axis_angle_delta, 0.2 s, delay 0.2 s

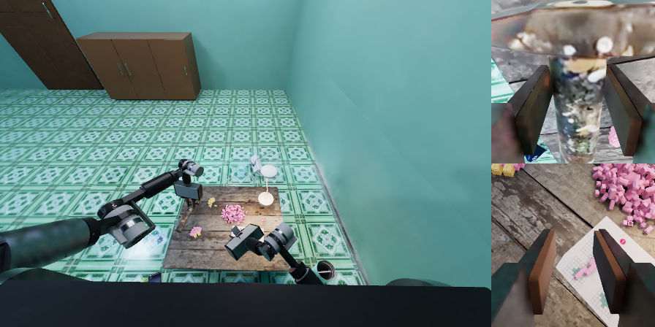R 427 56 143, 46 41 -79, 67 -74 0, 23. L 625 320 57, -22 5 -97, -21 -98 0, 29. Base. Camera 133 0 940, 69 0 -73, 1 -100 0

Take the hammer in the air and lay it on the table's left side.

right position: 0.0 0.0 0.0; gripper: 2.2
left position: 0.0 0.0 -2.3; gripper: 0.0
base: 0.0 0.0 0.0
